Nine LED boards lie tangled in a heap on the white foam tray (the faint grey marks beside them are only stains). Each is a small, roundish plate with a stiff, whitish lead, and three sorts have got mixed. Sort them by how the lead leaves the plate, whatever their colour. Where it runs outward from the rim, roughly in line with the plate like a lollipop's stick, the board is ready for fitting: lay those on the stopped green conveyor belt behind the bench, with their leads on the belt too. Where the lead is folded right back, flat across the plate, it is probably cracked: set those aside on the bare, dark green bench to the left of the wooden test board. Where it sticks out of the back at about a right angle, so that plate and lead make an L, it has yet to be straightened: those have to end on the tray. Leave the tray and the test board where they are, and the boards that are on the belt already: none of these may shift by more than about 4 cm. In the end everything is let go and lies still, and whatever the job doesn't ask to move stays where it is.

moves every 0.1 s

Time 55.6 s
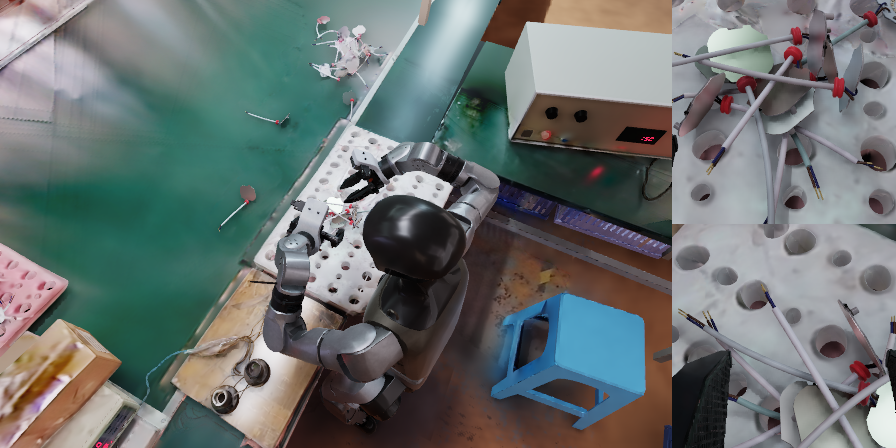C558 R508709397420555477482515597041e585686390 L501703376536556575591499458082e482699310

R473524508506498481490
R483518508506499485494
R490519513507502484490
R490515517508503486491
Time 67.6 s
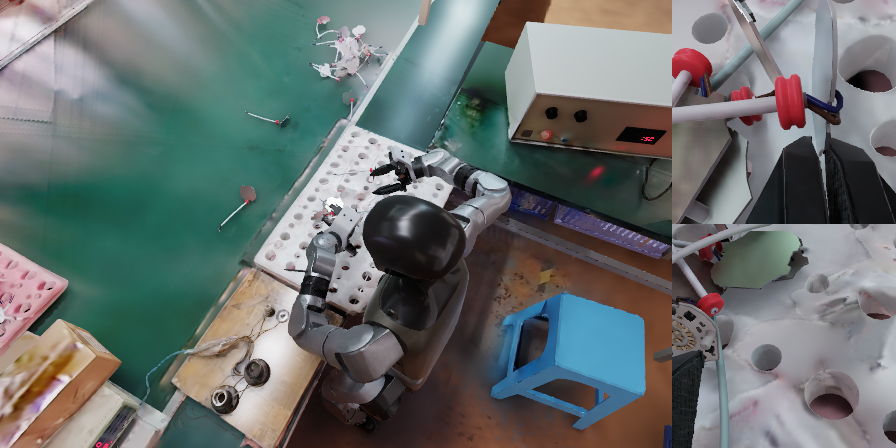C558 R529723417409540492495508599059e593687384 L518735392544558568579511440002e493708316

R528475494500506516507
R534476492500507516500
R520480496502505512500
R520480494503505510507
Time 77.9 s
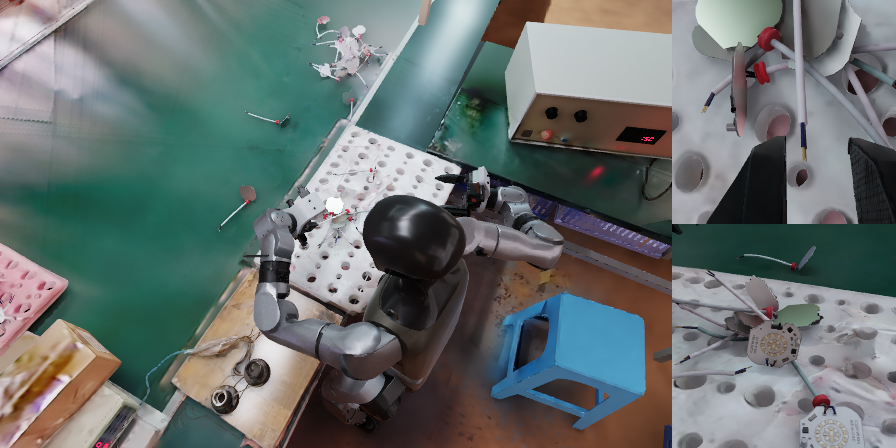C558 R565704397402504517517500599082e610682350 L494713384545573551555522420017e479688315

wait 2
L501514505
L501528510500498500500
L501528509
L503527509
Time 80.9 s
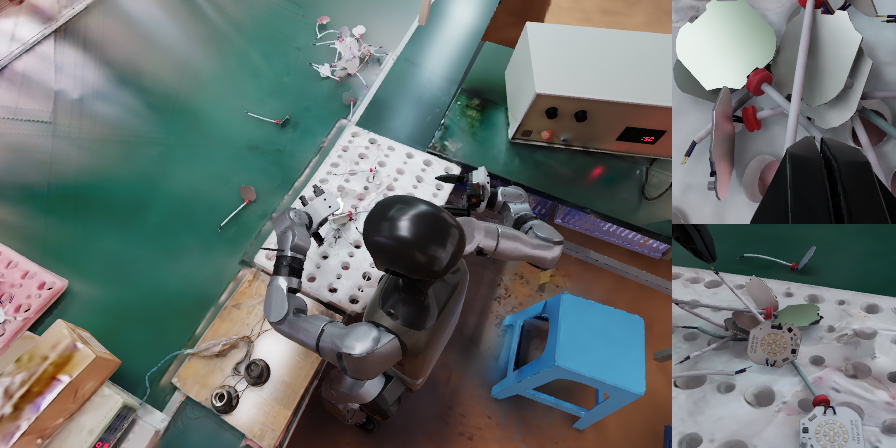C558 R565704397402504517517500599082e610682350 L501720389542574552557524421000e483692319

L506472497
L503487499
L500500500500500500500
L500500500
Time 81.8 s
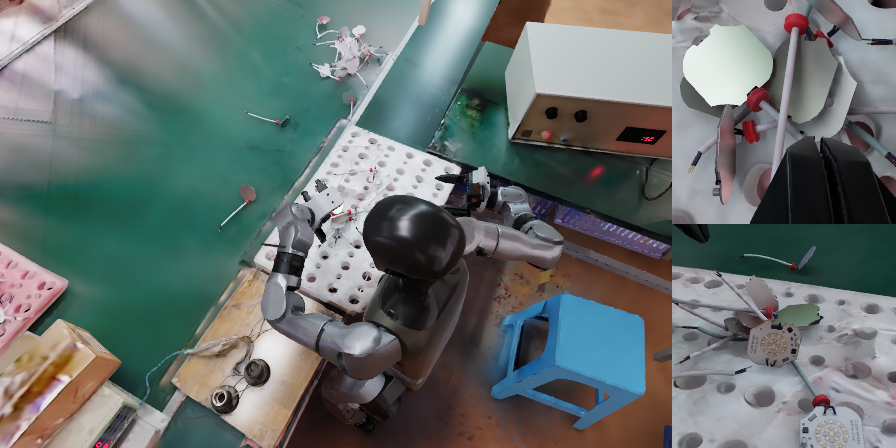C558 R565704397402504517517500599082e610682350 L503714388543574552556523421000e482689320

L490498499495502508509
L487498499494503511500
L492500499496502507500
L493501499496502506506
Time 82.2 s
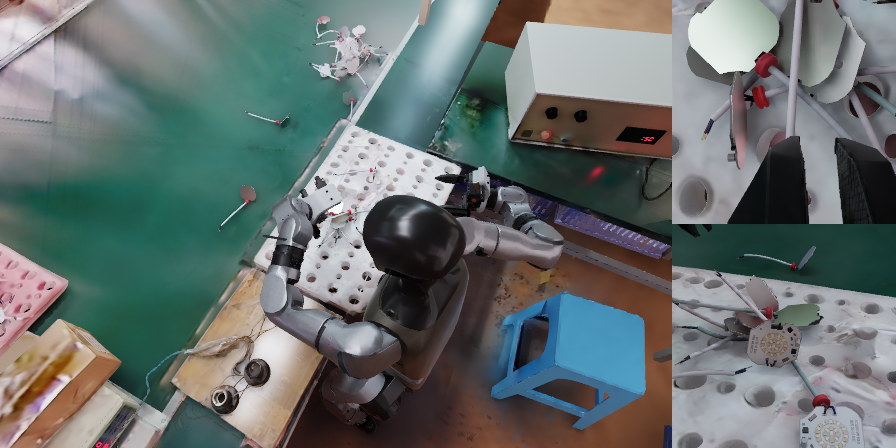C558 R565704397402504517517500599082e610682350 L500713387537581546552523418010e482684322

L493500499496502506506
L492498499496502508500
L492499499496502508500
L492499499496502508500
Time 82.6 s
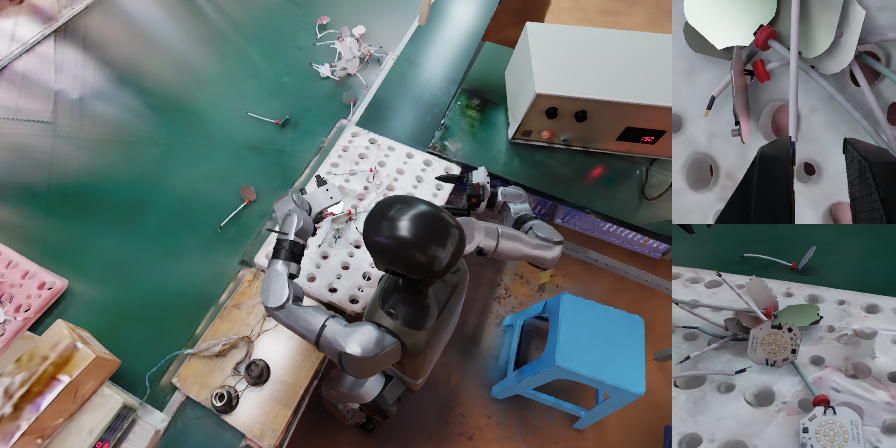C558 R565704397402504517517500599082e610682350 L498713387532585542548523416014e482682323

L493499500497501506500
L496499500498500503500
L498500501
L498499501
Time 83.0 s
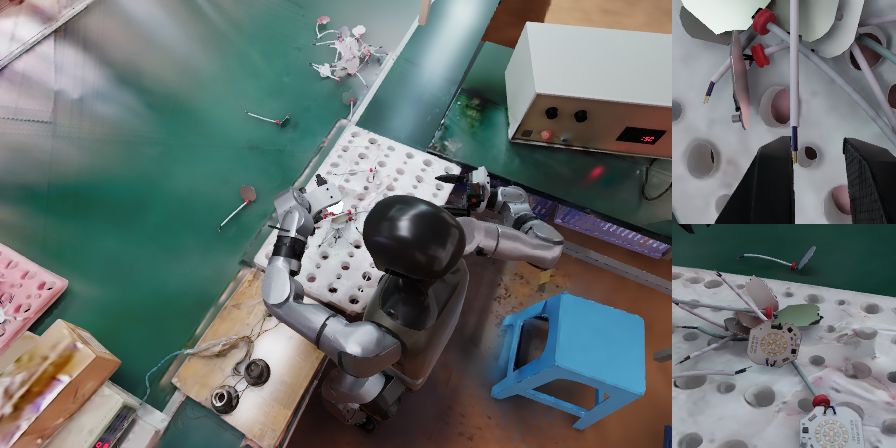C558 R565704397402504517517500599082e610682350 L497713387529588539547522414014e482680324

L498499501
L498498501
L498499501
hold
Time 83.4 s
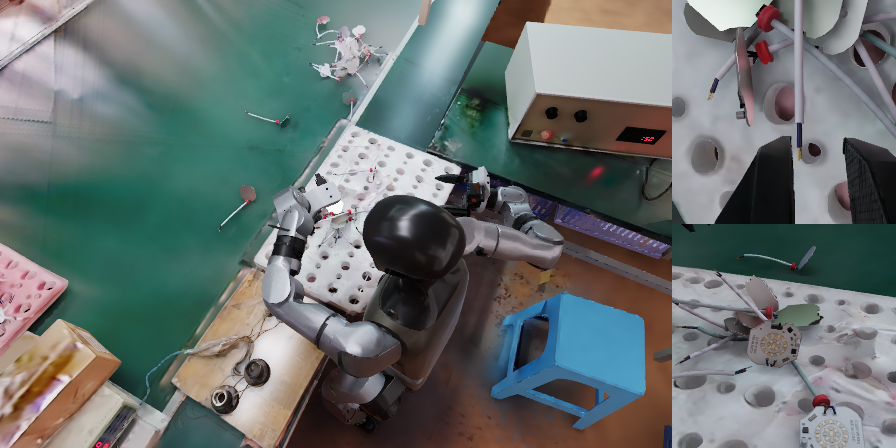C558 R565704397402504517517500599082e610682350 L496713387528588539547523414014e483680324

hold
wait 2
L498514504
L497528508
L496527507
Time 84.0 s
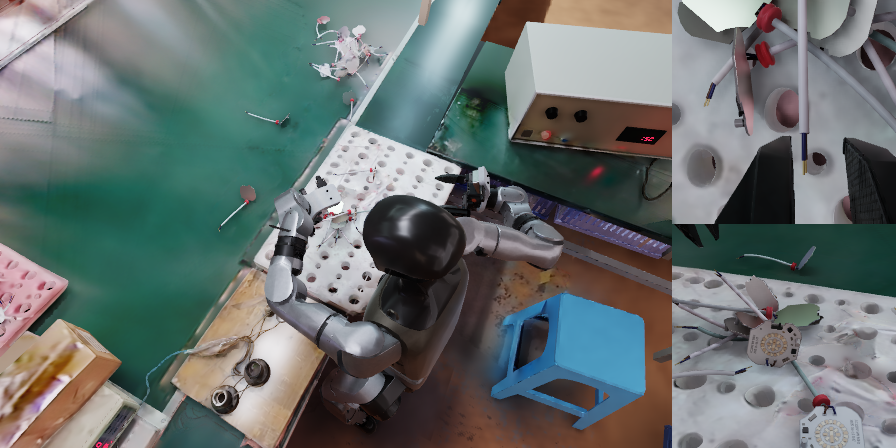C558 R565704397402504517517500599082e610682350 L496718389529588539546523414014e484682325

L497527508
L502528510
L504526509
L501519506
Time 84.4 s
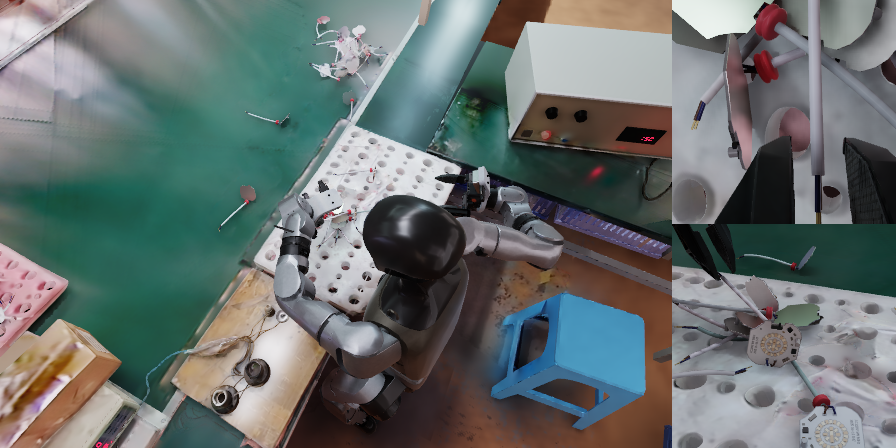C558 R565704397402504517517500599082e610682350 L497726392528588539546523414014e487686328

L499512503
L501510502
L501507501
L501506500
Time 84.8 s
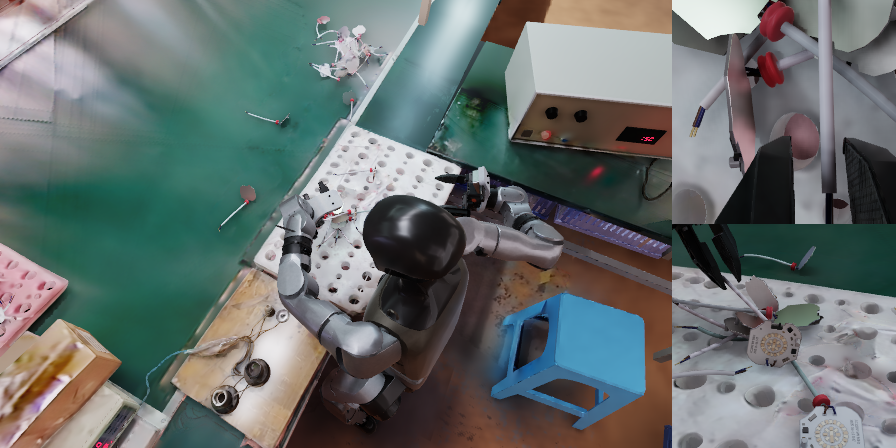C558 R565704397402504517517500599082e610682350 L497729393528588539546523415014e489687329

L501504499
L501503499
L501503499500499500495
L501503499500499500495
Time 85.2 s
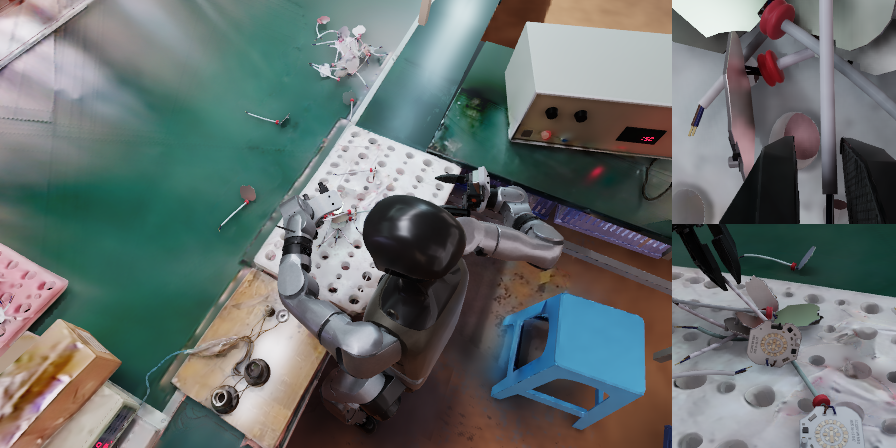C558 R565704397402504517517500599082e610682350 L497729393528588539547523415011e489687329

L501502499500500500494
L500501500500500500495
L500501500500500500495
hold
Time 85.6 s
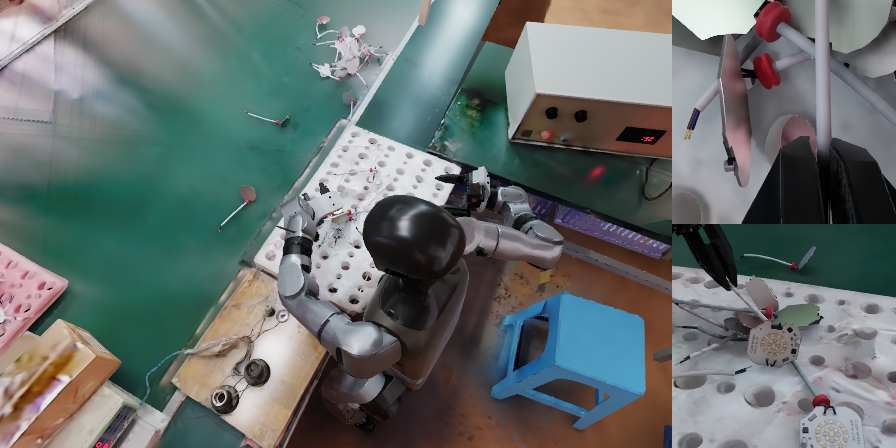C558 R565704397402504517517500599082e610682350 L498729393528588539547524415003e489687328

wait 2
L500500500500500500505
L503494498
L505487496
L508475495
L509466496
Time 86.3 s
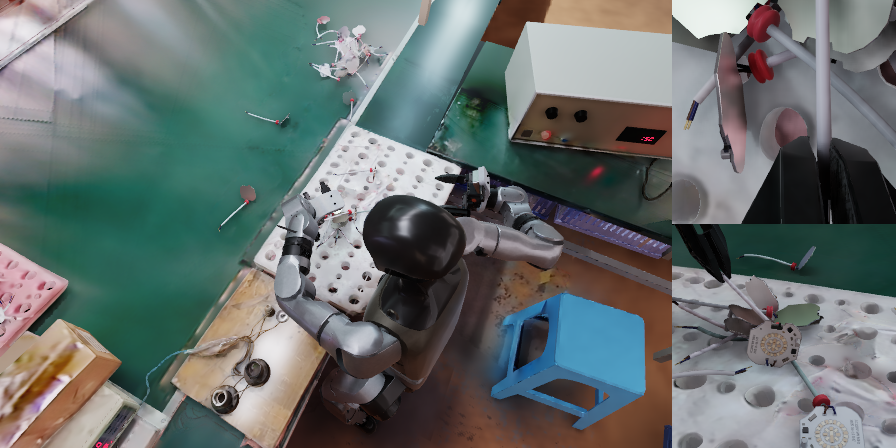C558 R565704397402504517517500599082e610682350 L498725391526588539547524415003e487686327

L509460498
L509460497
L506473498
L504486499
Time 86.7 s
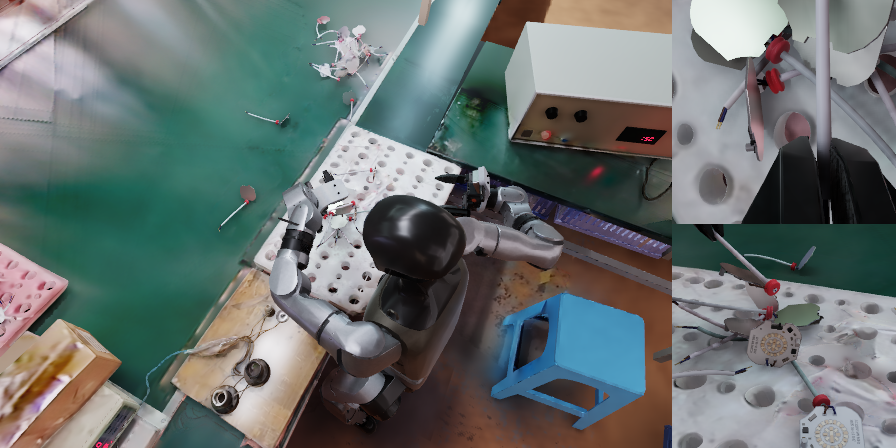C558 R565704397402504517517500599082e610682350 L500715391526588539547524415003e486680327

L503494500
L502495501
L502495501
L501495501
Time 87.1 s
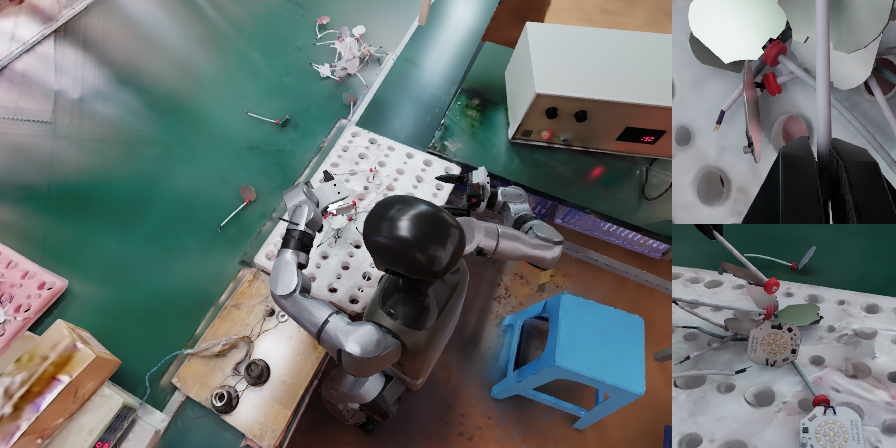C558 R565704397402504517517500599082e610682350 L500714391527588539547523415003e486680327

L501496501
L500497501
hold
hold
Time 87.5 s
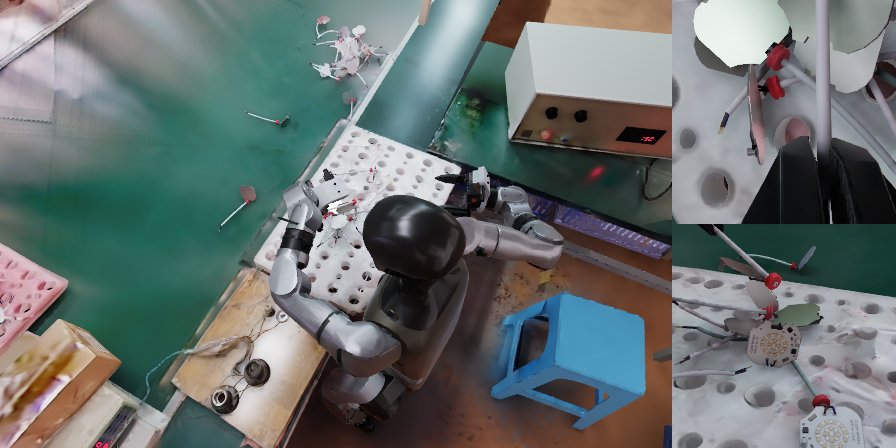C558 R565704397402504517517500599082e610682350 L500713391527588539547524415003e485680327

hold
hold
L492489501502494495500
L484477502504488490500
L477475499506483487500
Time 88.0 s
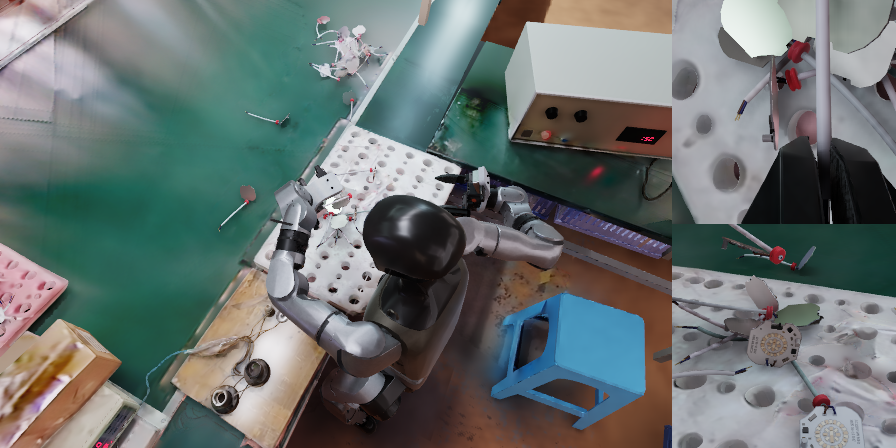C558 R565704397402504517517500599082e610682350 L496709391529585545556523420003e484679326

L475478495506482486500
L473485488506482488500
L473489484506481489500
L472493479506481491500
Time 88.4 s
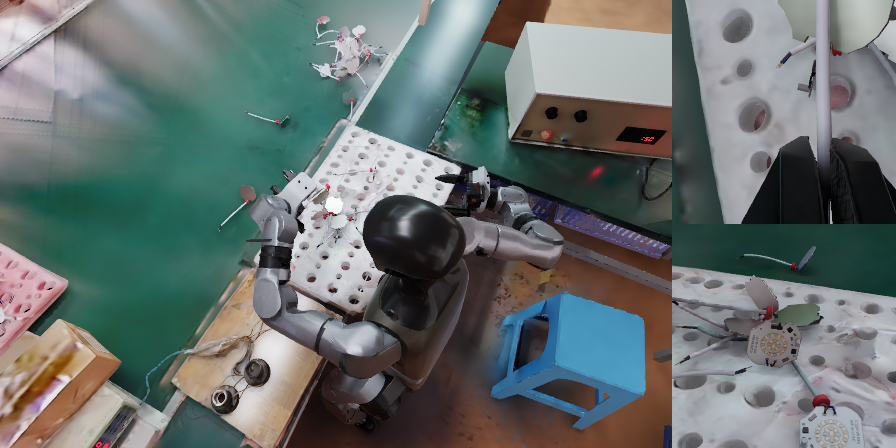C558 R565704397402504517517500599082e610682350 L485704386529577557576519438003e479681318

L473495477506482492500
L481497483504488495500
L482499482503489496500
L479501477503487496500
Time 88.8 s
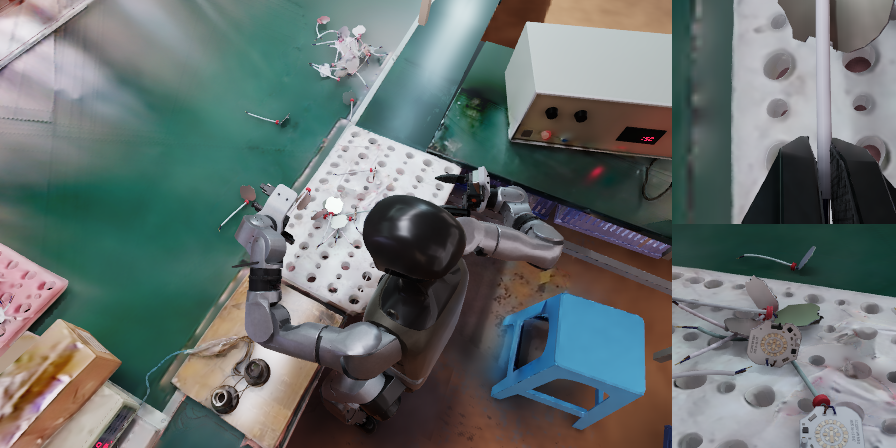C558 R565704397402504517517500599082e610682350 L477704379523572566587515453003e476685309

L477503475503486496500
L479502475503487498500
L479503473503487498500
L476505469502486498500
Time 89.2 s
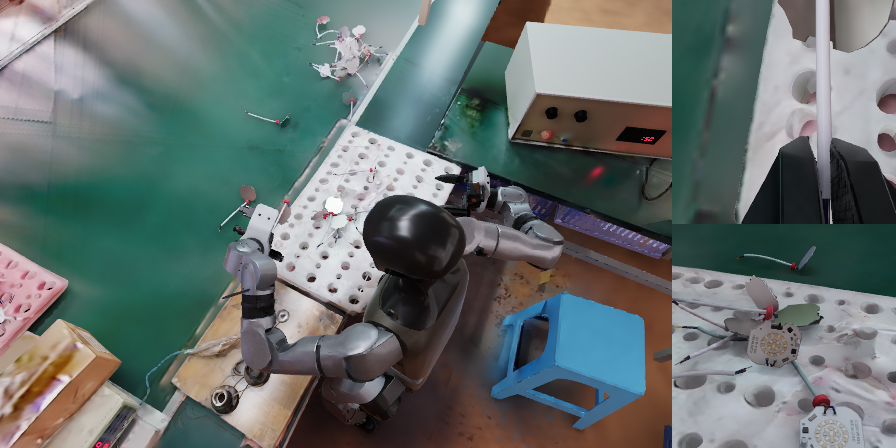C558 R565704397402504517517500599082e610682350 L468706368513570571594513470003e475689299

L486502480502491499500
L486502480501491500500
L484505474501490500500
L479508466501487499500
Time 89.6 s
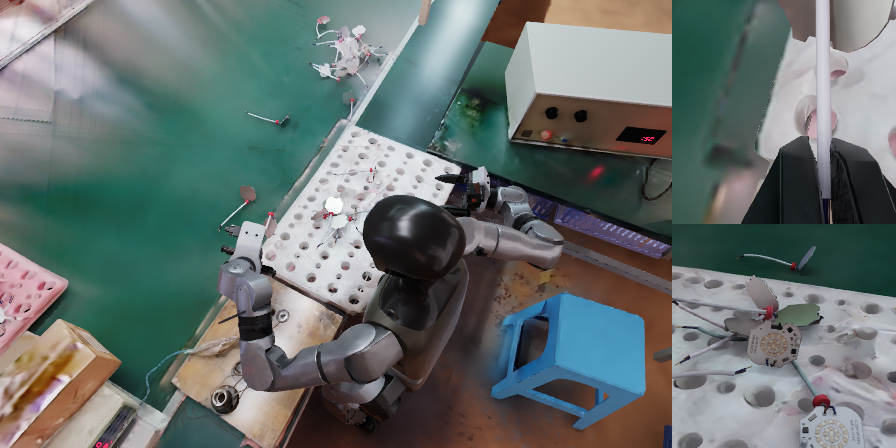C558 R565704397402504517517500599082e610682350 L462707359505569572598512482003e476692291

L487504478501492500500
L488503477501492501500
L485505471500491501500
L482509463500488500500
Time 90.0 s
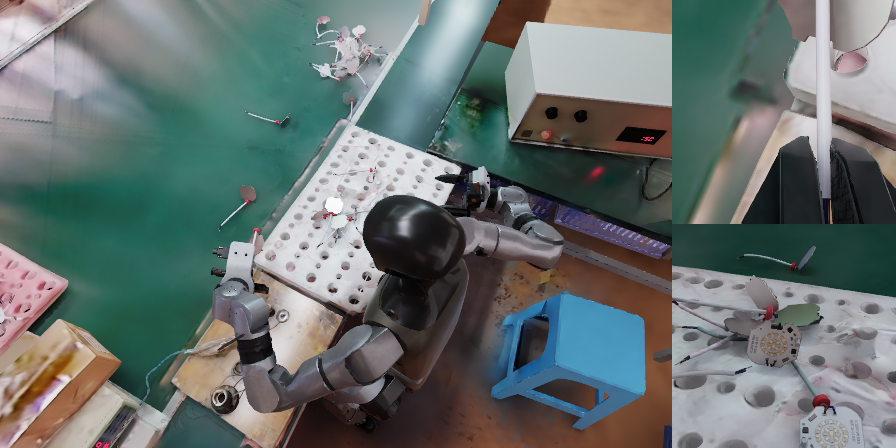C558 R565704397402504517517500599082e610682350 L457710349496569573599511494003e479694283

L488503477501492501500e508507484
L489502476501493502500
L486504470500491502500
L483509460498489502500
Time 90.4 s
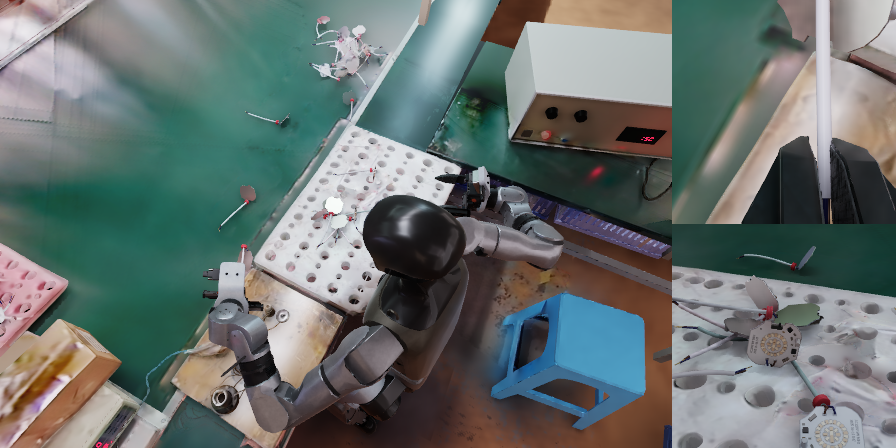C558 R565704397402504517517500599082e610682350 L453712339489568572599511505003e483696275

L488503474499493503500
L489502473499493503500
L489504468499492503500
L487508459498489503500
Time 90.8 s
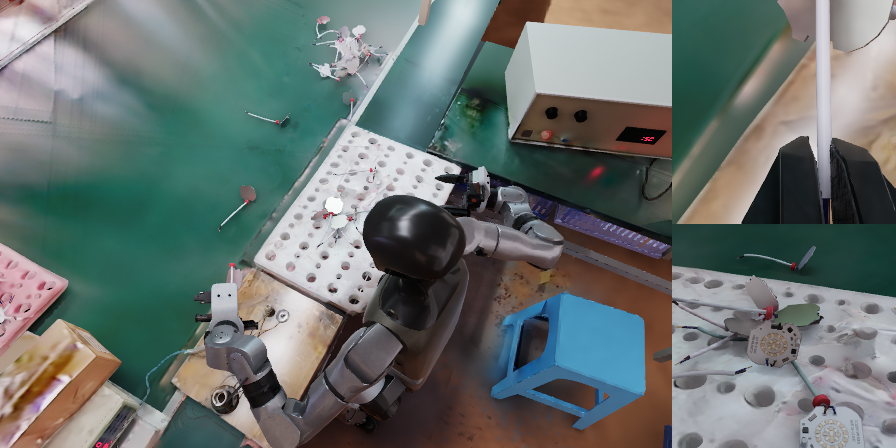C558 R565704397402504517517500599082e610682350 L450714330483569571598511513003e487697269

L490503472499493503500
L491502472498493504500
L491504466498492503500
L491508457497490503500
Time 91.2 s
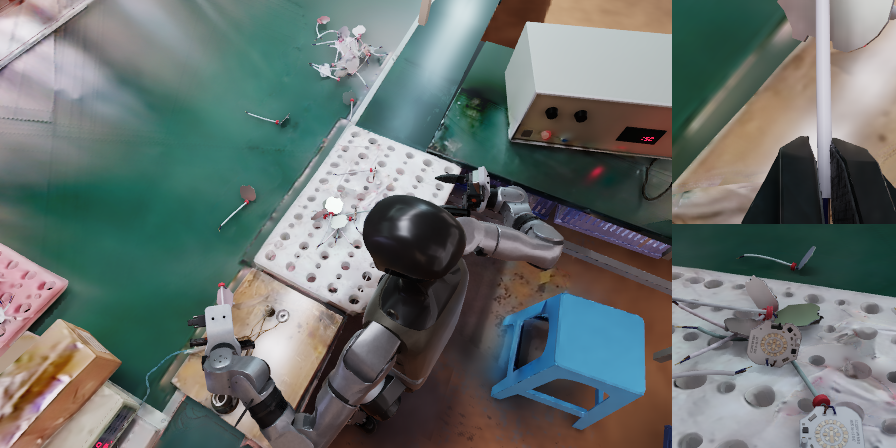C558 R565704397402504517517500599082e610682350 L447716318474569568596513524003e493698263

L492502471498494503500
L493502470497493503500
L494505464496492503500
L495508455496490503500
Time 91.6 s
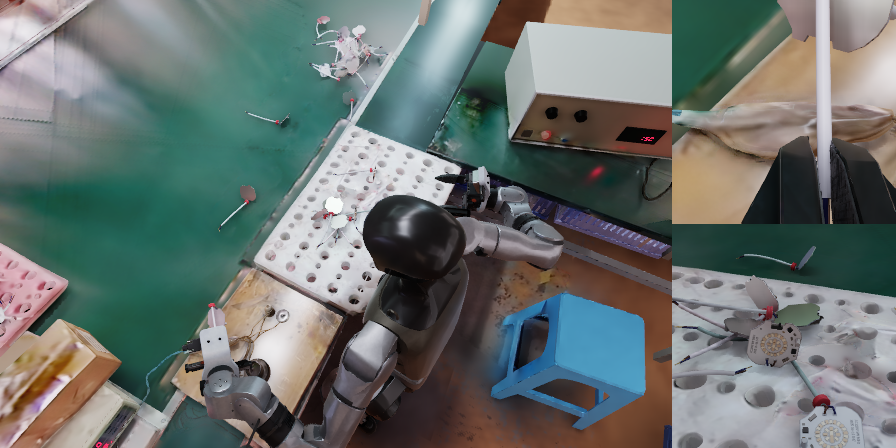C558 R565704397402504517517500599082e610682350 L445717308467569564594516531003e498698259

L495504469497494503500
L496503469497494503500
L498505464496493503500
L499508455495491503500
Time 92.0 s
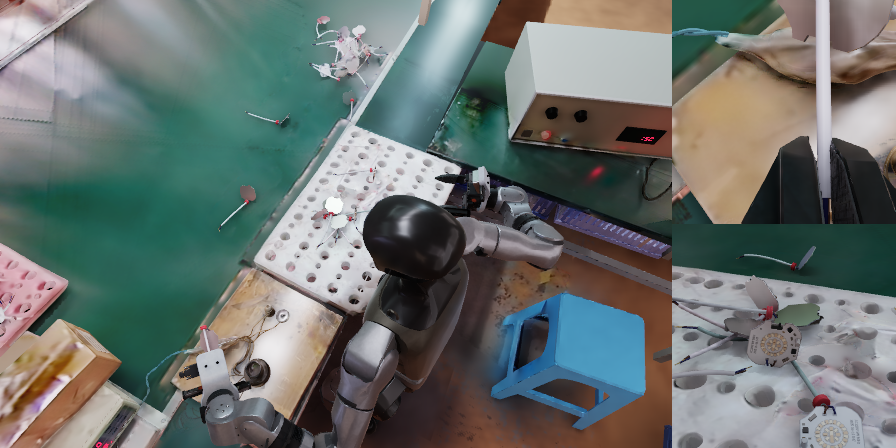C558 R565704397402504517517500599082e610682350 L444719295459569560590519540003e504699256

L498504468496494503500
L499504467495494503500
L502506463494493502500
L503509454494491502500
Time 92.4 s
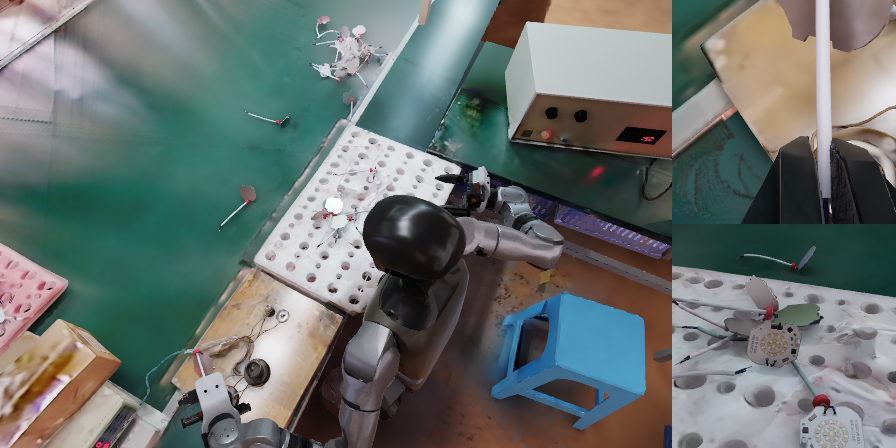C558 R565704397402504517517500599082e610682350 L444720284451569554585523547003e510699254

L502505468495494502500
L503505467495494502500
L505506463494493502500
L507508454493491502500
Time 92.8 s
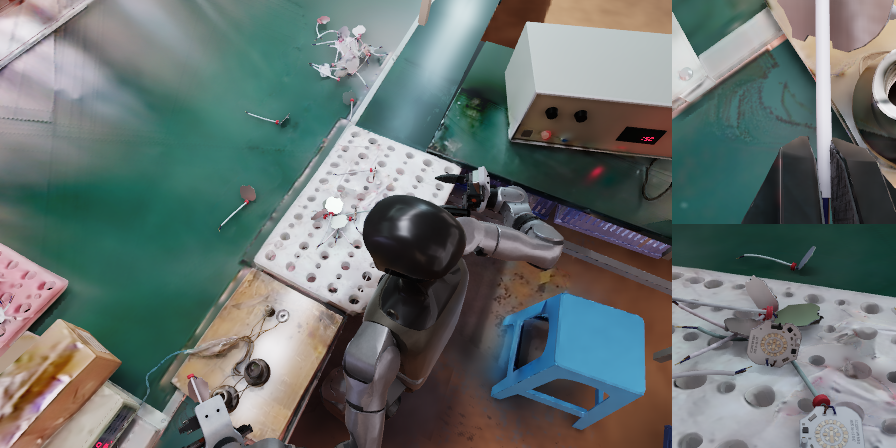C558 R565704397402504517517500599082e610682350 L444722272444568547580528554003e515700253

L505505467494494502500
L507505467493494502500
L509507463492492503500
L512509455491490503500
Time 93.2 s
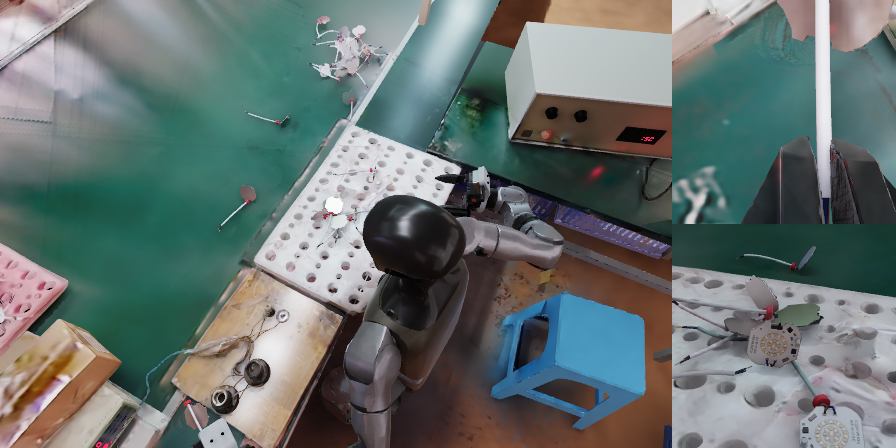C558 R565704397402504517517500599082e610682350 L446724261438568538573533560003e520700253

L508506467493494502500
L510510469492494503500
L514516467491492503500
L517520463490491503500
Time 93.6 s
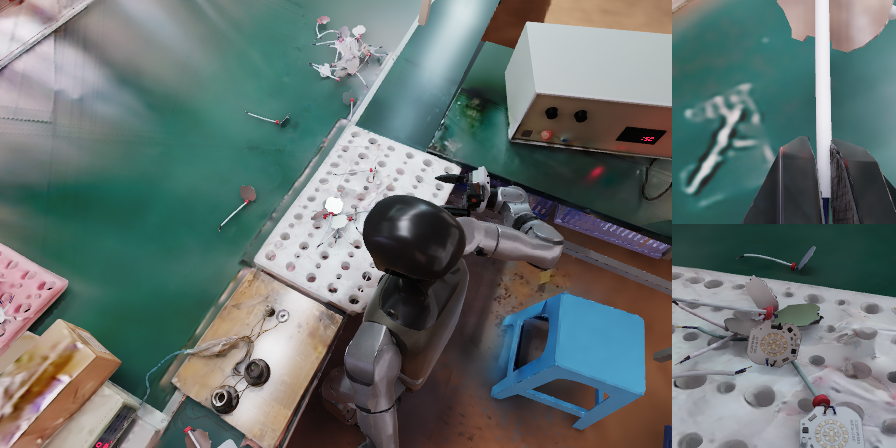C558 R565704397402504517517500599082e610682350 L449727253432567530566539564003e524702253

L508522471491494502500
L501524480493497501500
L499525487495499499500
L502519490496500498500
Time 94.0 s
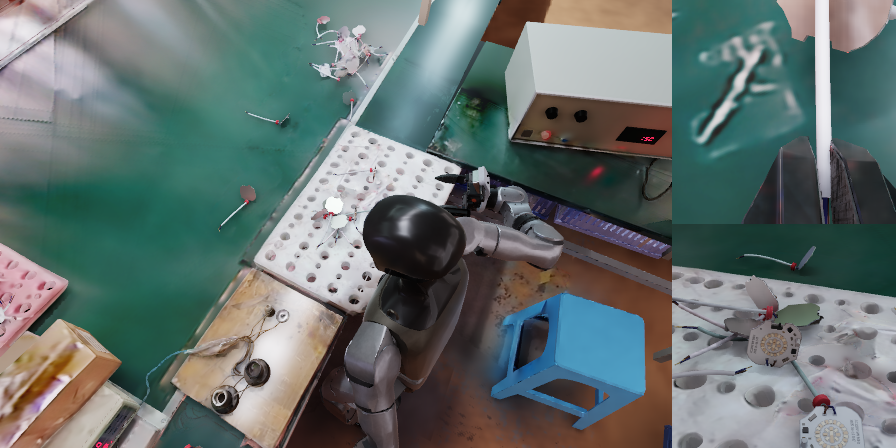C558 R565704397402504517517500599082e610682350 L449735246427565522560545566003e524705255

L502516491496501497500
L501513493496501498500
L501513494496501498500
L502511494496501498500
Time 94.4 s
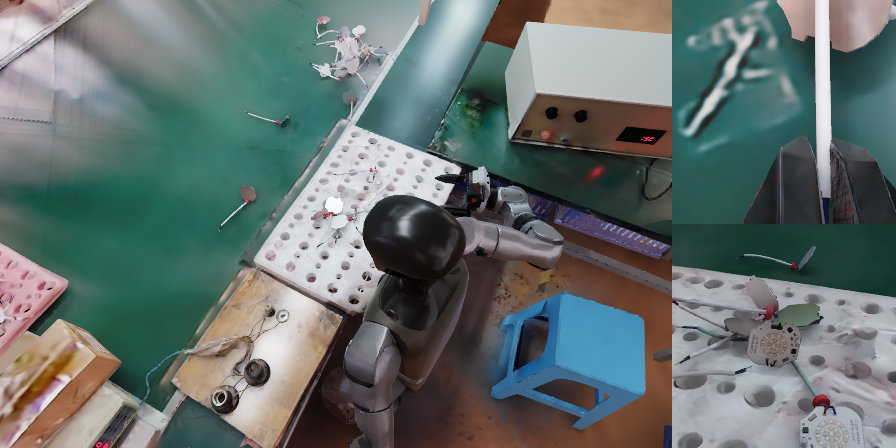C558 R565704397402504517517500599082e610682350 L447739245427565521560545566003e522705256

L502510494497501497500
L502508494497501498500
L502508495497501498500
L503508495496501498500
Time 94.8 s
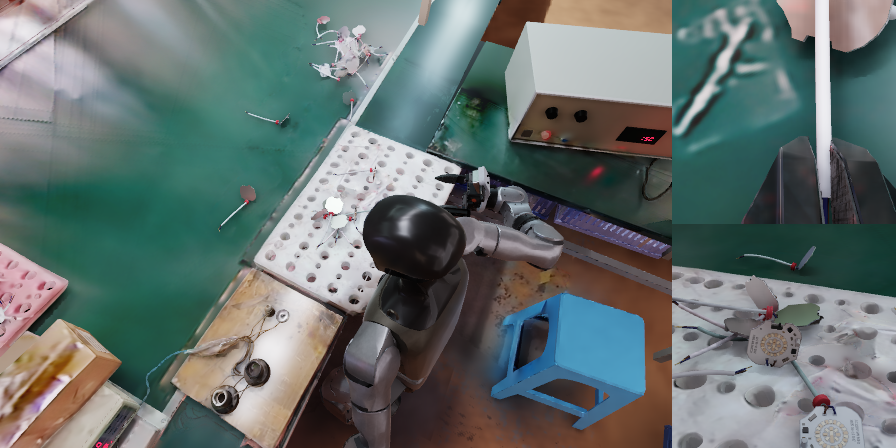C558 R565704397402504517517500599082e610682350 L447742244428565522560545566003e520706256

L503507495496501498500
L504504495496501498515
L504502495497501498515
L504501496497501498510
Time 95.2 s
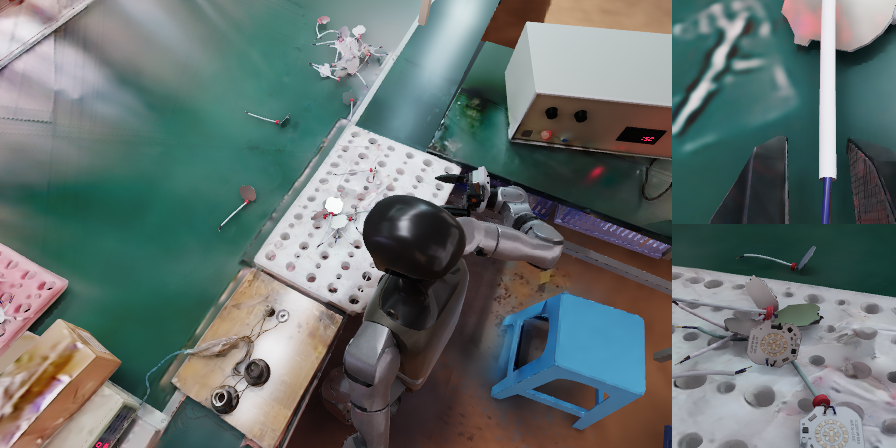C558 R565704397402504517517500599082e610682350 L446743244428566521560545566016e519706256

L505501496497501498500
L505501496497501498500
L503501497498501498500
L502501498
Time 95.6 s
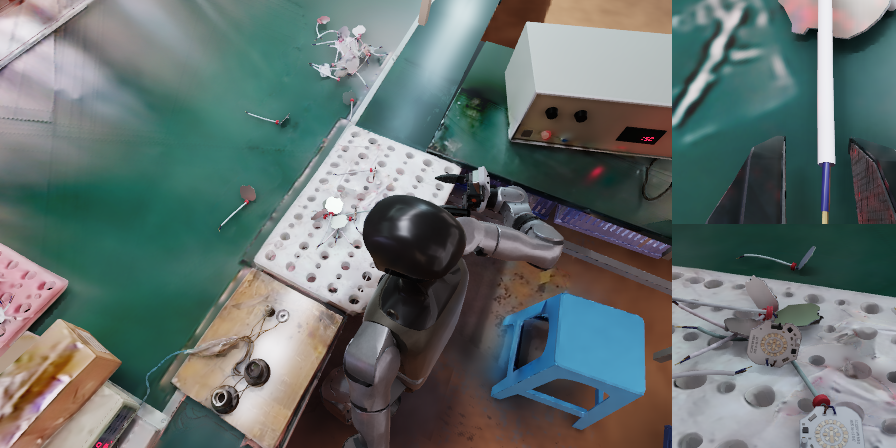C558 R565704397402504517517500599082e610682350 L447743243429567521562546564017e520705256

L502501498
L502501499
hold
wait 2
L508487502
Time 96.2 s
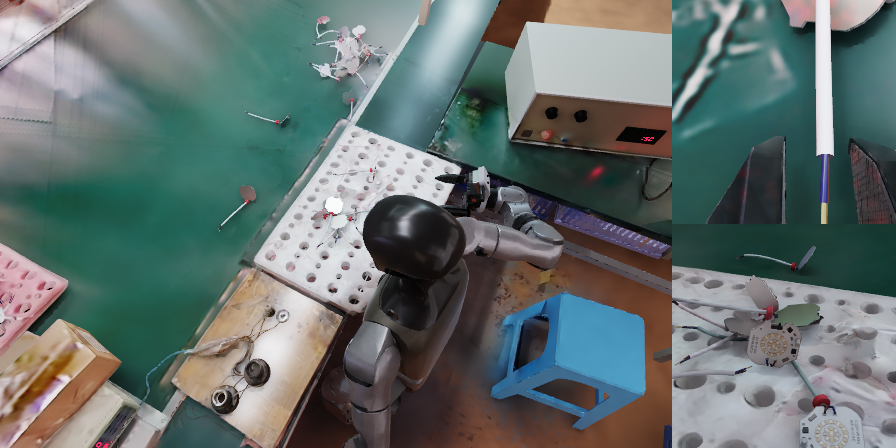C558 R565704397402504517517500599082e610682350 L448743243430568520562545564017e521705255

L515473505
L514457513503501501500
L509450519506502501500
L500461528509504499500
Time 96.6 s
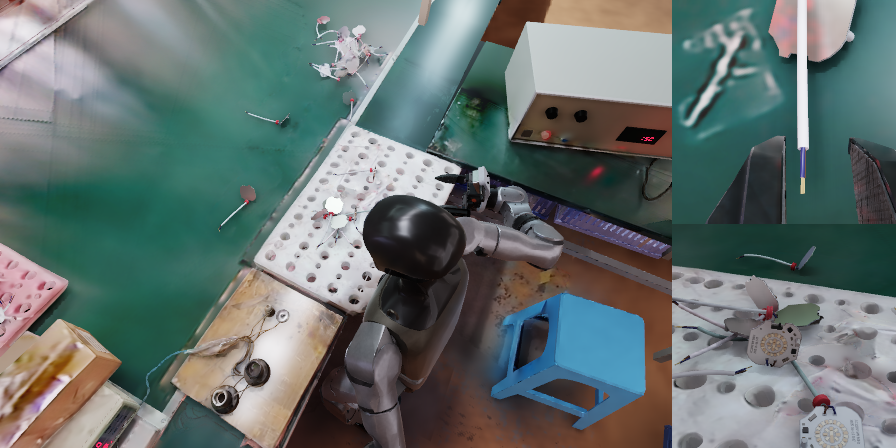C558 R565704397402504517517500599082e610682350 L453731247431569524565542563017e527702253

L493474535512504497500
L488483538513505495500
L489487539512505495500
L492490540511506494500
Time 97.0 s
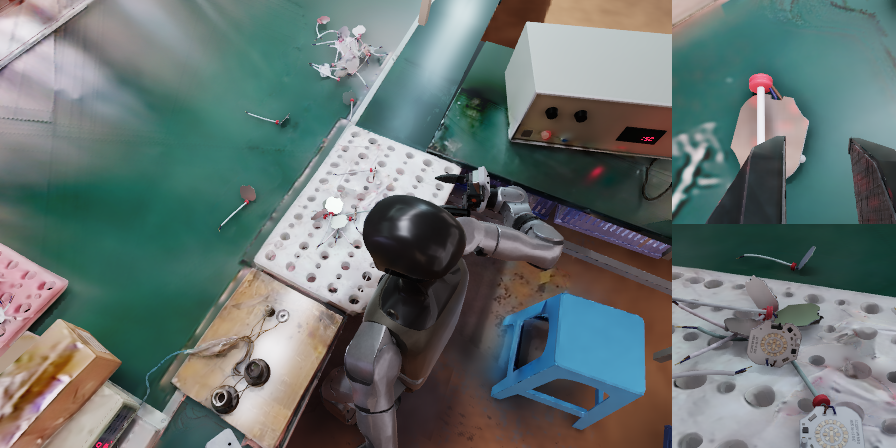C558 R565704397402504517517500599082e610682350 L449724260437568538571530564017e522701253

L493492541511506494500
L494492542511506494500
L496493542510506493500
L497493542509506493500
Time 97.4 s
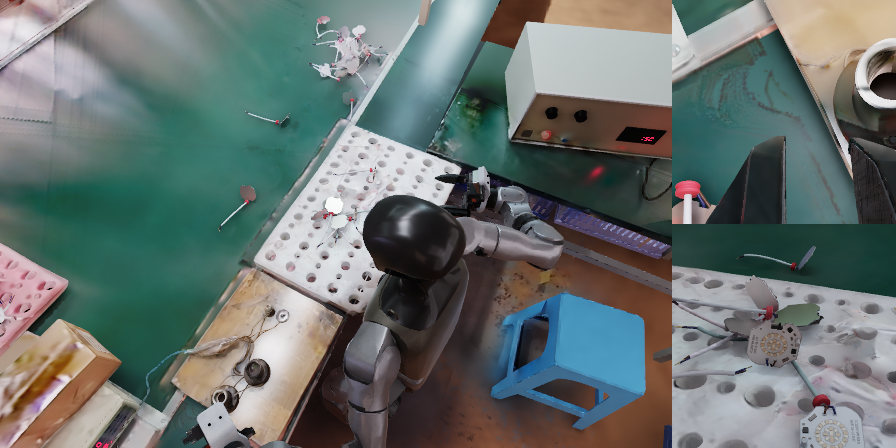C558 R565704397402504517517500599082e610682350 L446721275446566551578517560017e516701253

L499496527506504496500
L500496527506503496500
L499494532507504495500
L499492541508506494500
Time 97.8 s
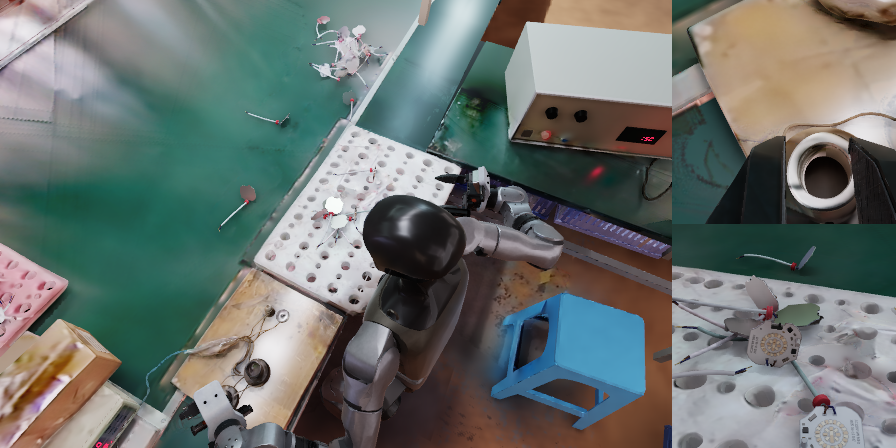C558 R565704397402504517517500599082e610682350 L446719286453565560582508556017e511701255

L500496527505504496500
L502497527505504496500
L502495532506505495500
L502492541507507495500
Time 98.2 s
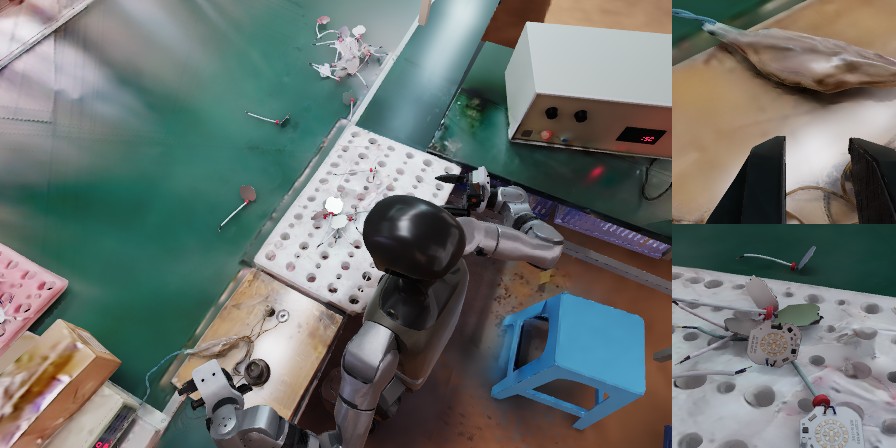C558 R565704397402504517517500599082e610682350 L446718297461563567586499551017e505701257

L502495527504505496500
L504496527504505496500
L504495532505506495500
L506492542506507495500
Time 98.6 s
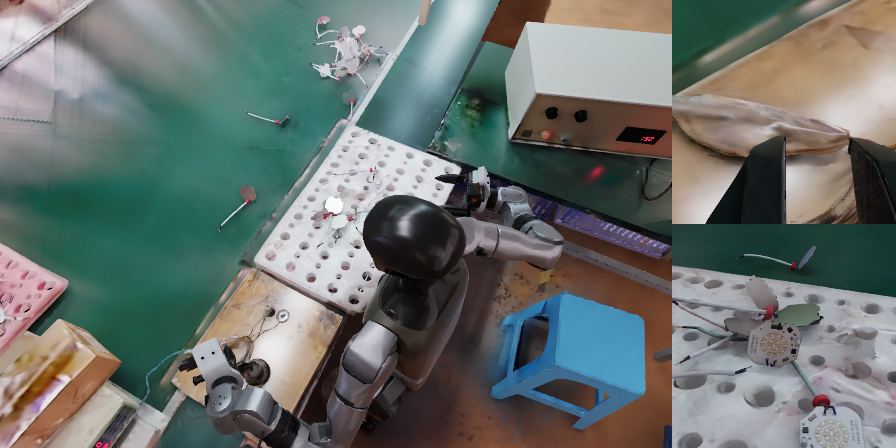C558 R565704397402504517517500599082e610682350 L447716307468561573589493545017e500702260

L505496527503505496500
L507497527503505495500
L508495532504506495500
L509492541505508495500
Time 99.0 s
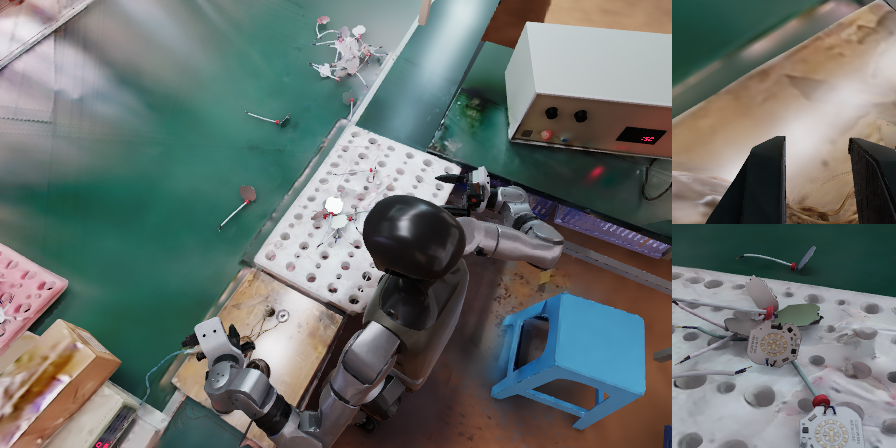C558 R565704397402504517517500599082e610682350 L449714319478559578592485537017e494702265

L507496527503505496500
L509497527503506495500
L511496532504507495500
L514493540505509494500
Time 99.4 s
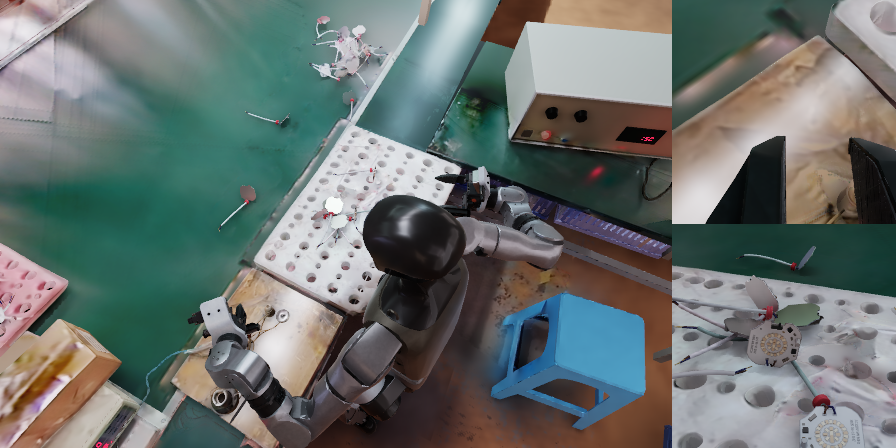C558 R565704397402504517517500599082e610682350 L453713330488556582593478528017e490703271

L509496526502506496500
L511497526502506495500
L514496531503508495500
L518493539504510494500
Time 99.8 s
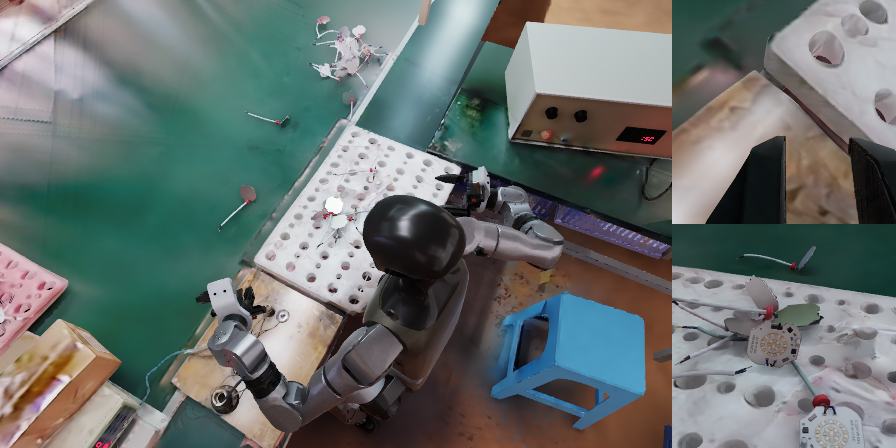C558 R565704397402504517517500599082e610682350 L457712340499554584594471519017e486704278

L512496526502506496500
L514498525501507496500
L517497530502509496500
L522495538503511495500
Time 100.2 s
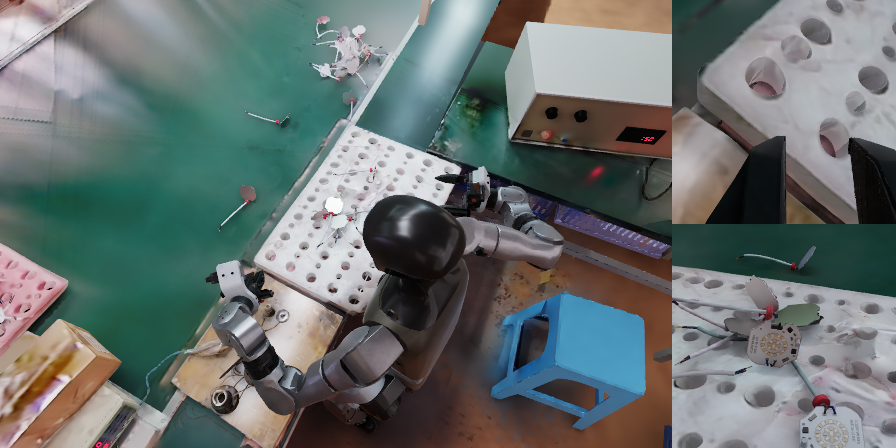C558 R565704397402504517517500599082e610682350 L463712350511552585593465509017e484704285

L515496525502508497500
L517498524501508497500e495496514
L521498528501510496500
L528497536503513495500
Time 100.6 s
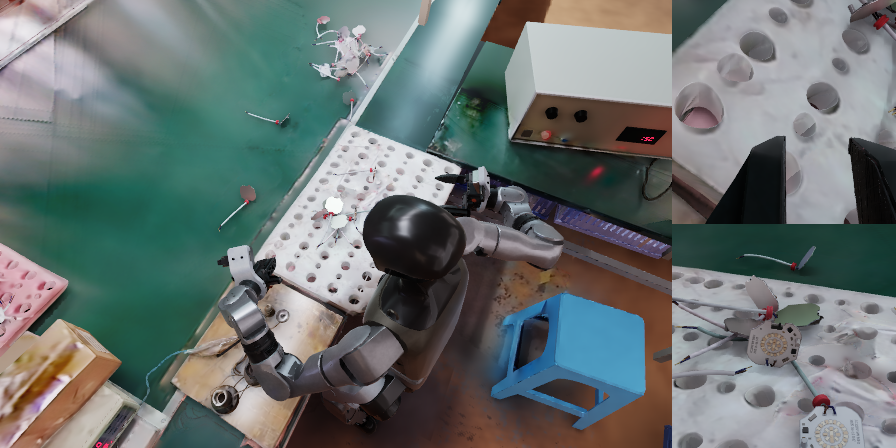C558 R565704397402504517517500599082e610682350 L470713359523550584591459500017e483704291

L519497525502509497500
L520501522501510498500
L524503525501512498500
L528504528501514497500
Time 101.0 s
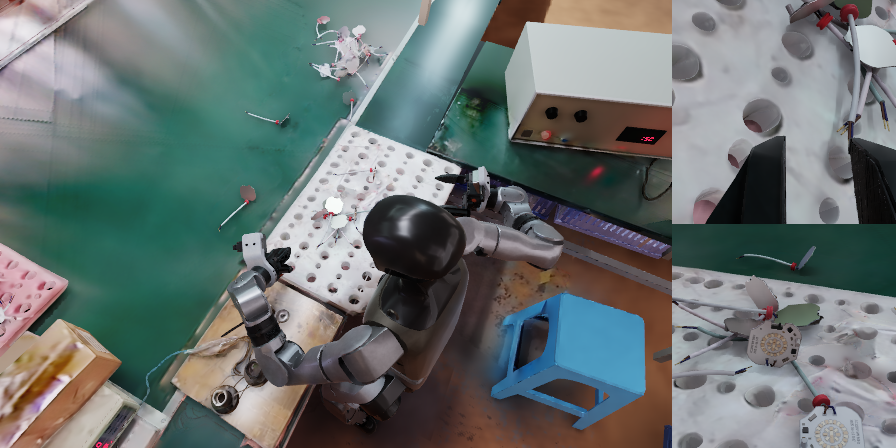C558 R565704397402504517517500599082e610682350 L478715366536548580587453488017e483704297

L519502520501509499500
L515504515501507500500
L515504513501507500500
L514505512500508500500
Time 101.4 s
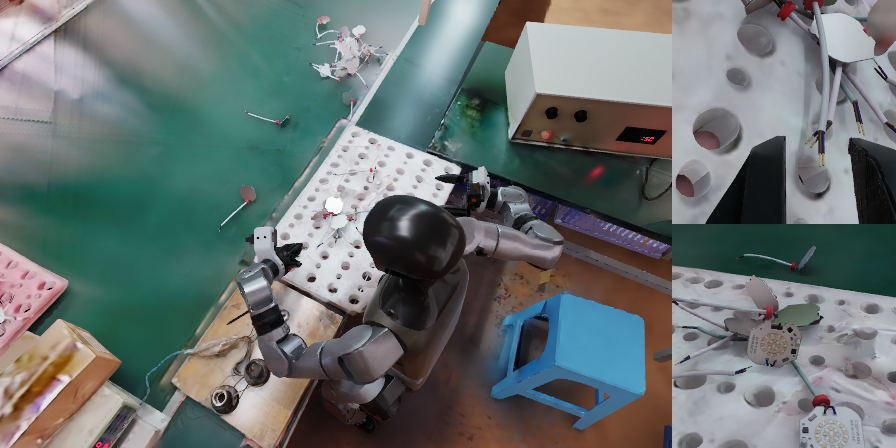C558 R565704397402504517517500599082e610682350 L483718370544547577585450482017e483705300

L512504510500507501500
L510501510501506501500
L509499509502505501500
L507498509502504502500
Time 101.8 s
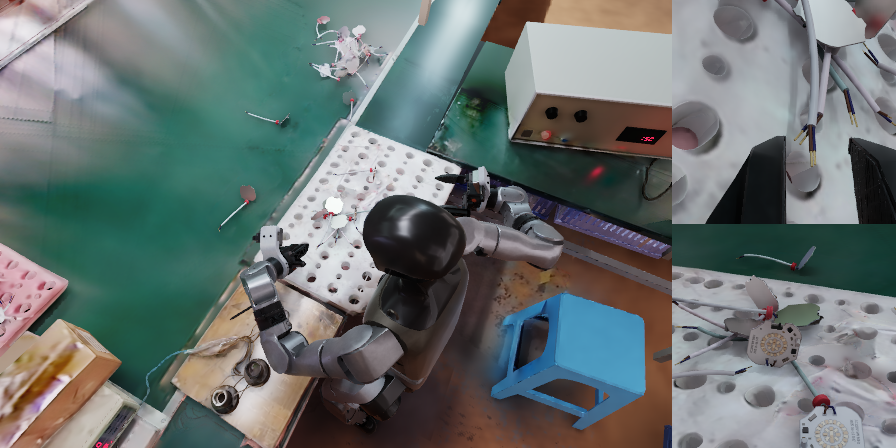C558 R565704397402504517517500599082e610682350 L487722372550547573582447478017e484705302

L506497508502504502500
L506497508502504502500
L506497508502504502500
L505496508502504502500
